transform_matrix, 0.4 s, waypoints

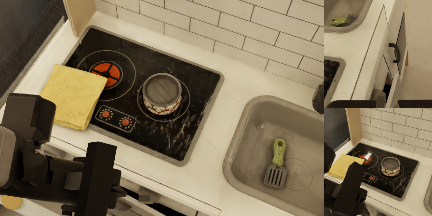R 227 -35 63, 34 -71 -61, -94 -27 -22, 0. Camera 92 -169 675, 43 19 -88, 41 -91 0
matrix: 0.006 -0.939 0.345 0.227 -0.650 -0.266 -0.712 -0.035 0.760 -0.220 -0.611 0.063; gripper: 0.000

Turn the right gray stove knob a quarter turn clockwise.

matrix: 0.001 -0.929 0.371 0.234 -0.658 -0.280 -0.699 -0.047 0.753 -0.243 -0.611 0.047
